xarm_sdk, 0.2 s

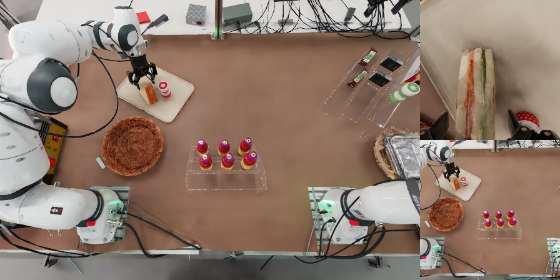R 590 -139 76, -35 2 -94, 62 -74 -25, 80. Camera 2 -492 932, 32 2 -95, 1 -100 -2
arm.set_servo_cartesian([590.0, -138.9, 75.5, -165.0, 14.3, 43.6])
arm.set_gripper_position(773)

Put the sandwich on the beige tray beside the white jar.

arm.set_servo_cartesian([597.2, -149.3, 129.5, -165.1, 14.3, 43.6])
arm.set_gripper_position(847)
